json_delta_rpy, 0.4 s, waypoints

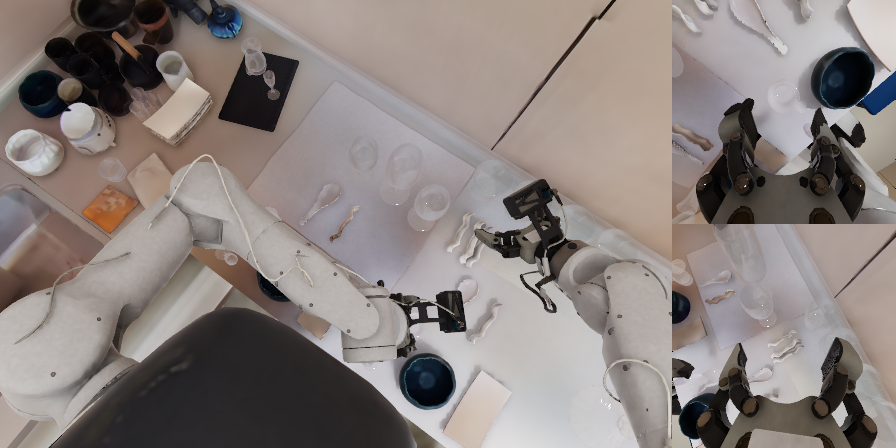R 559 -124 199, 32 69 -65, 91 -41 0, 109. L 304 -103 109, 25 -31 -92, -76 -65 1, 71. Camera 202 -4 955, 21 15 -97, 59 -81 0

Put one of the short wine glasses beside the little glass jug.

{"right": {"position": {"x": -15.4, "y": 38.2, "z": -10.0}, "rotation": {"roll": 0.3, "pitch": 0.0, "yaw": 0.1}, "grip": 0.91}, "left": {"position": {"x": 4.4, "y": 27.9, "z": 50.0}, "rotation": {"roll": -4.2, "pitch": -4.8, "yaw": 0.1}}}
